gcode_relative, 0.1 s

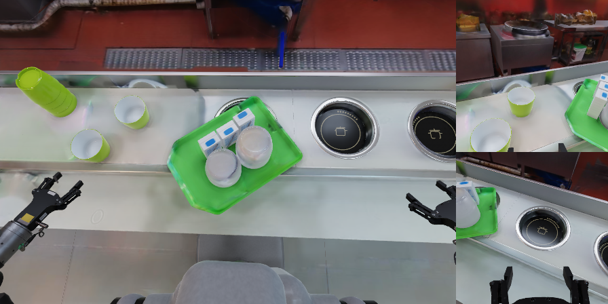R 260 -430 370, 77 28 -57, 36 -93 3, 70. L 296 452 333, 84 -35 -40, -36 -93 6, 64. Camera 153 0 1007, 31 4 -95, 1 -100 -4

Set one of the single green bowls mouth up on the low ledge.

T2 G91 G1 X17.1 Y13.2 Z-12.7 A0.5 B4.1 C0.8 S56.3
